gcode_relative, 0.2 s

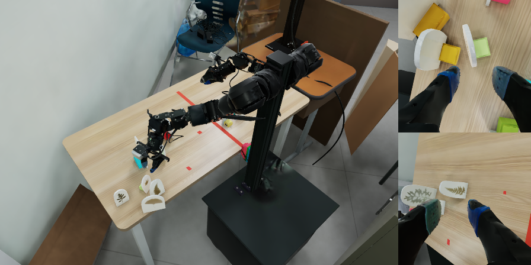R 360 26 247, 53 62 -58, 16 -74 -65, 26. L 206 446 108, -17 48 -86, 97 24 -6, 35. Camera -435 716 1048, 52 -43 -74, -64 -77 0

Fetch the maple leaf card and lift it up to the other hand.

T1 G91 G1 X1.8 Y16.1 Z-12.8 A5.3 B4.4 C-2.7 S27.5
T2 G91 G1 X-0.3 Y0.1 Z-0.1 A0.0 B0.1 C-0.4 S33.7
